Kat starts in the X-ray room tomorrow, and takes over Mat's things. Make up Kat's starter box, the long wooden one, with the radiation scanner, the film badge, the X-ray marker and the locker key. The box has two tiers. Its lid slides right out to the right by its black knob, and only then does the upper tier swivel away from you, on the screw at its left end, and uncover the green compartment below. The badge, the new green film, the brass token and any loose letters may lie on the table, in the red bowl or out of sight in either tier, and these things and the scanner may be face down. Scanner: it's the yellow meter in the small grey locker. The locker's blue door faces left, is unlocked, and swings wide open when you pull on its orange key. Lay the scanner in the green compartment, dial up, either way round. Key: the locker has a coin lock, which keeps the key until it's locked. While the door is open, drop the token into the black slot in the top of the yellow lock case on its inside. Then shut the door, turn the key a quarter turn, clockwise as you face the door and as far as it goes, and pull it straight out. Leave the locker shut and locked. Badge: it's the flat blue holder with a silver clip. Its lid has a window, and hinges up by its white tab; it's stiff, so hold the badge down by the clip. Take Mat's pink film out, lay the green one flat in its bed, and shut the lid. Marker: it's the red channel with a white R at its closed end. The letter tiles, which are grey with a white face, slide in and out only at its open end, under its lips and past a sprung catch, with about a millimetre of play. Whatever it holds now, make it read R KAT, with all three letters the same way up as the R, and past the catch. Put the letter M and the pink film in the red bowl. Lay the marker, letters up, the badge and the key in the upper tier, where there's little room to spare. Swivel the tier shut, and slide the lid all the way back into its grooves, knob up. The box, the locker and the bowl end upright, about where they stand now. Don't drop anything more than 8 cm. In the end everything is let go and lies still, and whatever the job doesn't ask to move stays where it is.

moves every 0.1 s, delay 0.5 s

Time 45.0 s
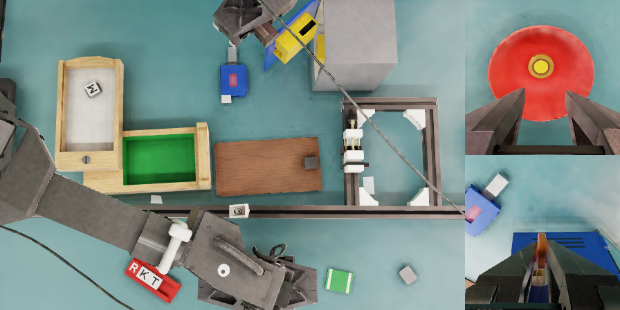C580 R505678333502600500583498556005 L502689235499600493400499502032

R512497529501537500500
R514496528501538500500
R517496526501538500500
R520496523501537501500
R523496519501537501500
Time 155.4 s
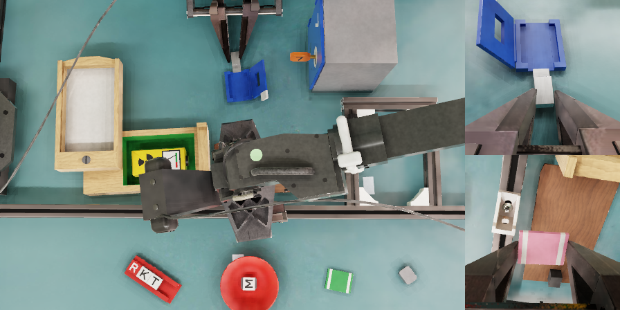C580 R500680267503600502485499599039 L495699325502553415400501498013

R498502460 L496505505
R499500466 L495506504
R498502470 L496506504
R497503476 L496505504
R496503478 L496505504
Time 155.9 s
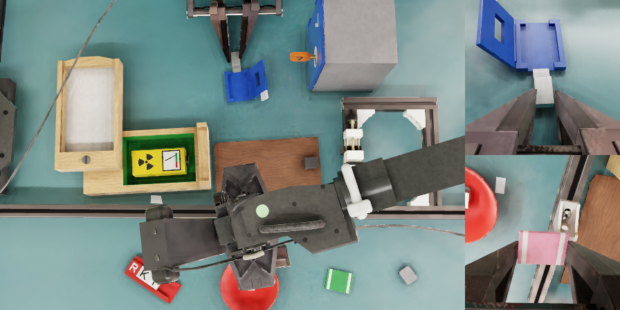C580 R500680254502600502486499599039 L495699325502553415400501498013

R496503480 L496505504
R496501482 L496505505
R496499485 L496505504
R495496489 L496505504
R496497490 L496506504
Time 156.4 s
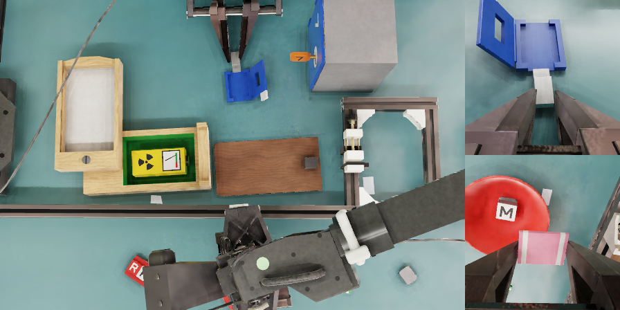C580 R501684241502600502486498599039 L495699325502553415400501499013

R495498491 L495506504
R496499490 L496505504
R496500490 L496505504
R496498491 L496505504
R496496493 L496505504
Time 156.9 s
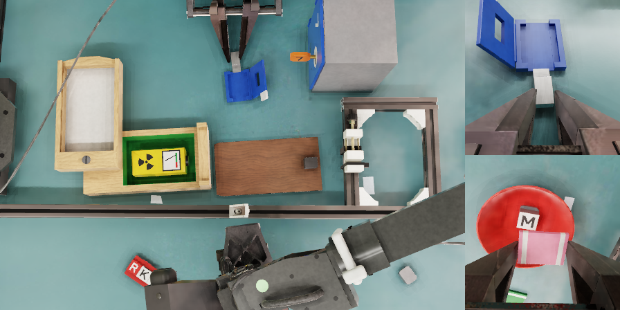C580 R501687237502600502486498599039 L495699325502553415400501499013

R496494494 L496505504
R495492495 L496505504
R495492495 L496505505
R497495497 L496506504
R498495497 L496505505
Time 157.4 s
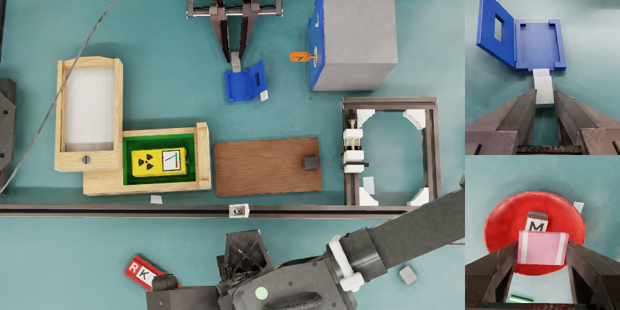C580 R501689235502600502486498599039 L495699325502553415400501499013

R499497498 L496505504
R499497499 L496505504
R499498500 L496505504
L496506504
L495505505
